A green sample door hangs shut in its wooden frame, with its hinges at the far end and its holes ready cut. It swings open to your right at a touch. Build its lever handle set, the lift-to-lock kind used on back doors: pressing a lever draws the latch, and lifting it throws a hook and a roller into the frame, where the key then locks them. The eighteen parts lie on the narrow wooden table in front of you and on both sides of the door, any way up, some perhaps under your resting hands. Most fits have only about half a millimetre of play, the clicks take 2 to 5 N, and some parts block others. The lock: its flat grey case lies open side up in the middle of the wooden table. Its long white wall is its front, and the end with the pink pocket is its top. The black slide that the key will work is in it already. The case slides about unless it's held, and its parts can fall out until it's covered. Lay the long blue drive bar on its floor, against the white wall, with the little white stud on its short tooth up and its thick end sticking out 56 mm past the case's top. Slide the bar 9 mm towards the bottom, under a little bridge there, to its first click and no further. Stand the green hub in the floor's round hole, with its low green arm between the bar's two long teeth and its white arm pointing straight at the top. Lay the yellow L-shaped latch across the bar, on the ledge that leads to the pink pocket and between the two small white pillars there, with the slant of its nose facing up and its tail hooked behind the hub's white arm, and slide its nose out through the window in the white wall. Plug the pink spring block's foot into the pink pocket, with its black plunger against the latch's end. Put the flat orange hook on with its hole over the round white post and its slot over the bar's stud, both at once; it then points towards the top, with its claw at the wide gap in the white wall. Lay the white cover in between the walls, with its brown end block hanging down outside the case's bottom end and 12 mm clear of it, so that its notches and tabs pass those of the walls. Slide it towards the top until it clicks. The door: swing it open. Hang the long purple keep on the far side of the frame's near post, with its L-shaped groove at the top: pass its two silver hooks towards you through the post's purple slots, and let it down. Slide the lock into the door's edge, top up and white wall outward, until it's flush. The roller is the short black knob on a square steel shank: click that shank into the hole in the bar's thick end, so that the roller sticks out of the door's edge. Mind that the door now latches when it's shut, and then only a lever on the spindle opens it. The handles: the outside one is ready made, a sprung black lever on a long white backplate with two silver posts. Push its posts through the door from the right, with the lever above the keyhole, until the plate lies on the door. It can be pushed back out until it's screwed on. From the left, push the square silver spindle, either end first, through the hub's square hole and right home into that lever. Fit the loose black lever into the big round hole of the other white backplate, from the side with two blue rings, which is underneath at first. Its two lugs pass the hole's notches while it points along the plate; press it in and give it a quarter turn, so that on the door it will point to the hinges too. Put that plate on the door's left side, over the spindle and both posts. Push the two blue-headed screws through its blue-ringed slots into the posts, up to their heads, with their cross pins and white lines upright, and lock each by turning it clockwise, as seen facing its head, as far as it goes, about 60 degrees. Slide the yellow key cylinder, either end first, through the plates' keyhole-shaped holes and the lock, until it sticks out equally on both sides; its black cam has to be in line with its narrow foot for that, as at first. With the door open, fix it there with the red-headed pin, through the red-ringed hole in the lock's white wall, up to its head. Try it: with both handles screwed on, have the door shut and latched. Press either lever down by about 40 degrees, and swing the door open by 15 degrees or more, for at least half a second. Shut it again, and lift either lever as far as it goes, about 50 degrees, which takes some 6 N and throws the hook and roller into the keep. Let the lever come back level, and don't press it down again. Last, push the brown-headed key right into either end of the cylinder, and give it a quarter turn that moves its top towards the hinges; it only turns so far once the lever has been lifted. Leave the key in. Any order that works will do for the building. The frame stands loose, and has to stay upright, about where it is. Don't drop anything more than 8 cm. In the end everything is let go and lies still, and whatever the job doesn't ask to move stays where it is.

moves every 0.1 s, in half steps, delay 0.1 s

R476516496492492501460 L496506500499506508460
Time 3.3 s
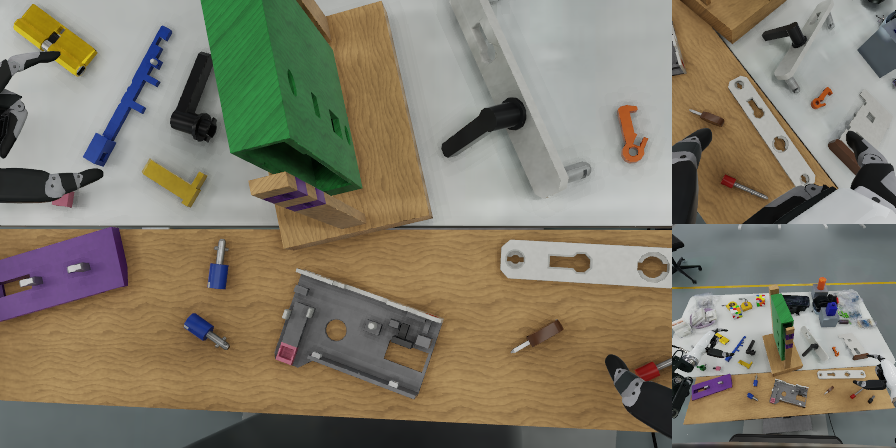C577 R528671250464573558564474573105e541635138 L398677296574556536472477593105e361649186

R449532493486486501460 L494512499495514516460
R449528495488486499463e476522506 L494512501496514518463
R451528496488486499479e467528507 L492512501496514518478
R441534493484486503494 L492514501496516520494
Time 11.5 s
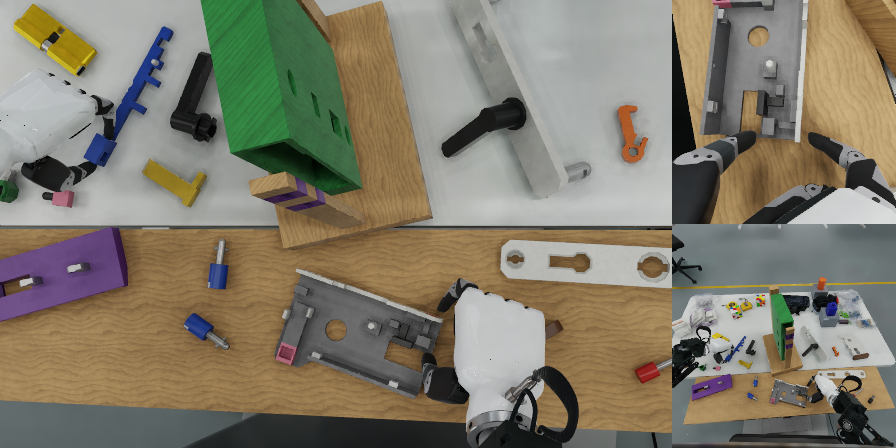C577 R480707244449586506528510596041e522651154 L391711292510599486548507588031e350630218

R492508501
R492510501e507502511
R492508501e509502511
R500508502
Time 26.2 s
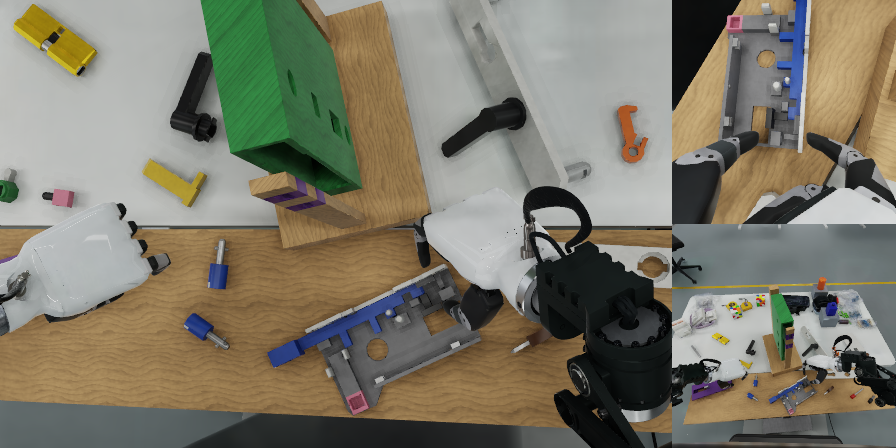C577 R481700255460586468453511587038e544640189 L405697256498600496586504550035e336608214

L435500534506496501500
L435500534506496501500
L435502532506498501500
L433500534506498503500
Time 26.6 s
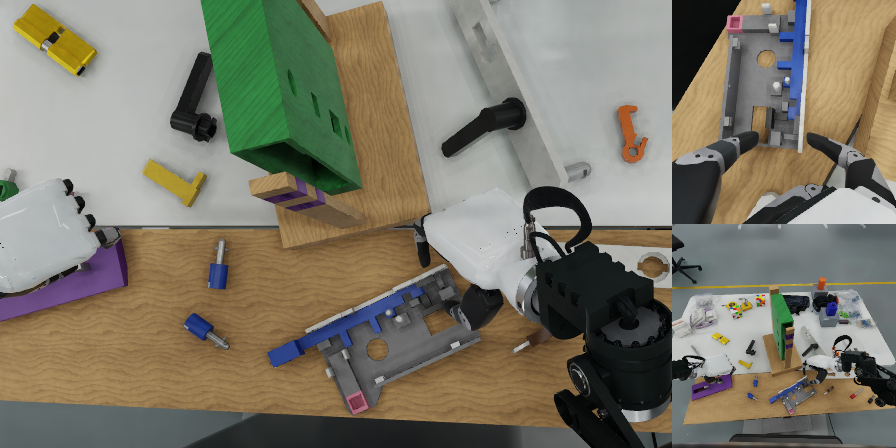C577 R481700255460586468453511587038e544640189 L392697263498600500586501552035e334604212

L433500534506496503500
L433500534506496501500
L433500532506496501500
L433500534506496501500
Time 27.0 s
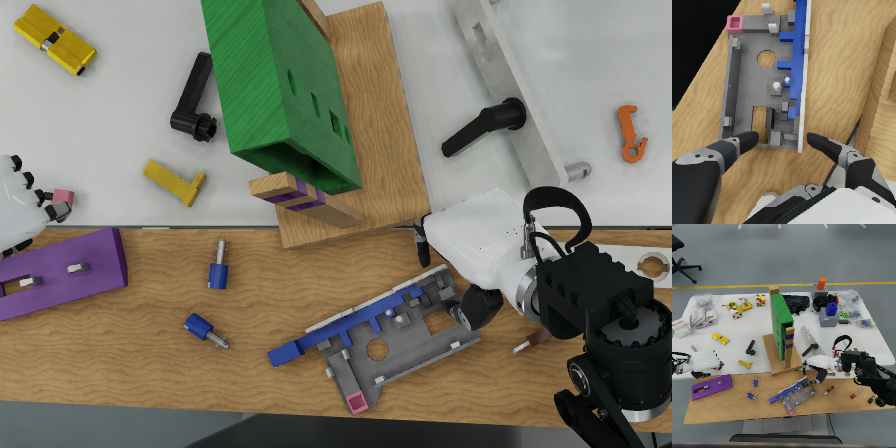C577 R481700255460586468453511587038e544640189 L378697270497600504584500553035e333603211

L435500534506498501500
L439502532506498501500
L448504527506496501500
L462502520
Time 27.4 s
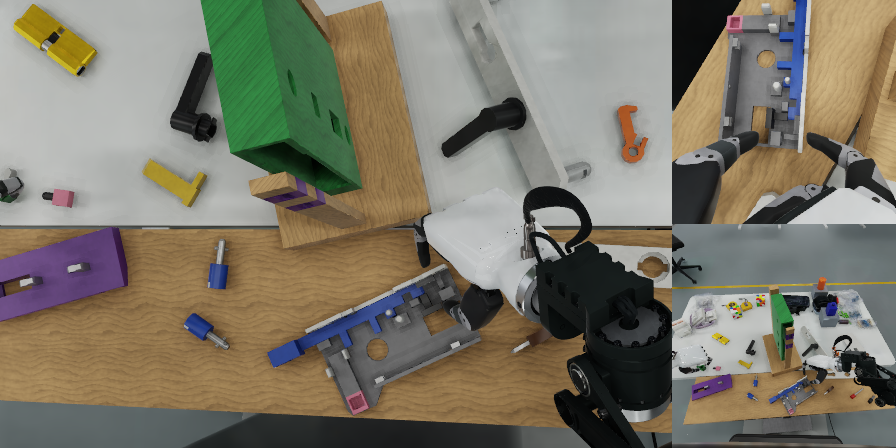C577 R481700255460586468453511587038e544640189 L366698276496600509584498555035e334604211

L479514512
L489524511
L493526507
L492520503
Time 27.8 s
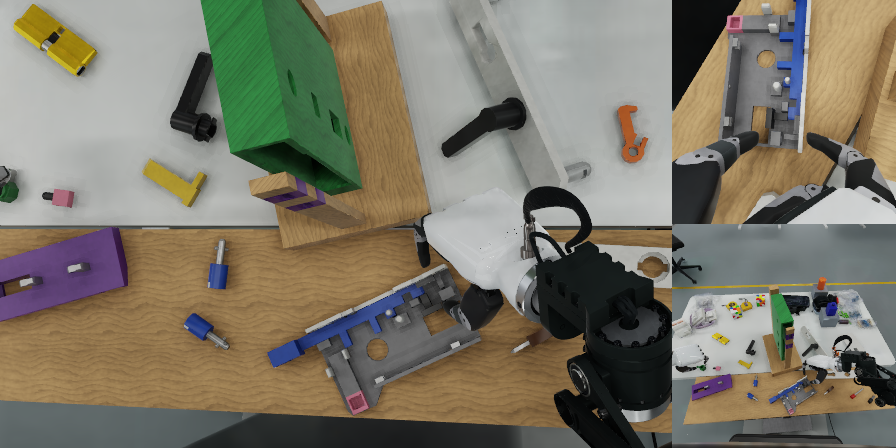C577 R481700255460586468453511587038e544640189 L363701279496599509583498555035e335607212

L494516503
L496514502
L496512502
L496512500
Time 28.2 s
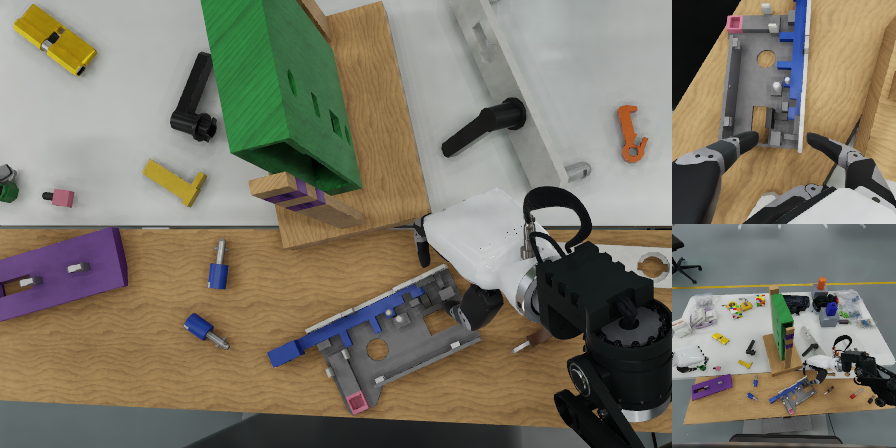C577 R481700255460586468453511587038e544640189 L362704279496599509583498555035e336610213

L498512500502500500500
L498512502
L496508500
hold
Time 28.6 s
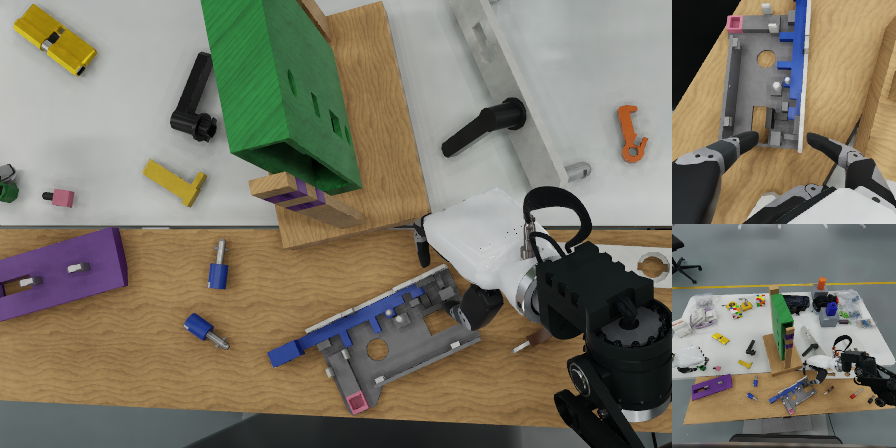C577 R481700255460586468453511587038e544640189 L361706280496599510583498555035e337612214

hold
hold
L500510500
L500516502
L500516500
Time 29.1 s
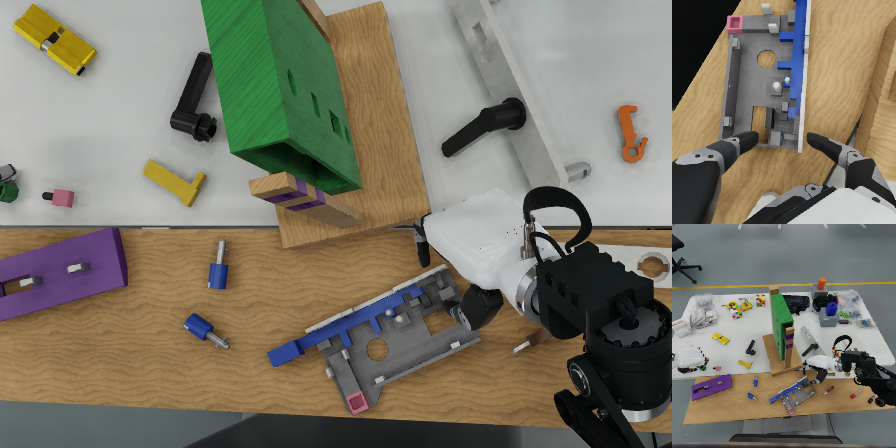C577 R481700255460586468453511587038e544640189 L361707280496599510583498555035e338613214

L500512500
L500514500
L500514502
L498512500
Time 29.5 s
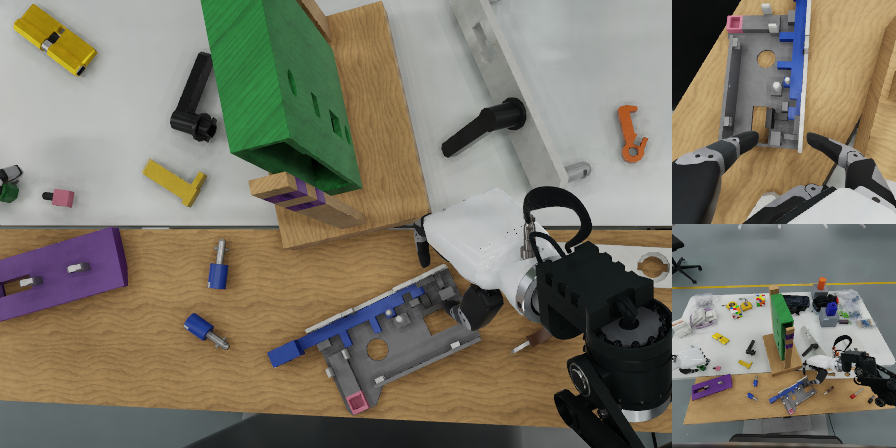C577 R481700255460586468453511587038e544640189 L361710280496599510583498555035e339615215

L498506500498500500489
L500504500498500500489
L500502502500500500476
L500500502500500500480
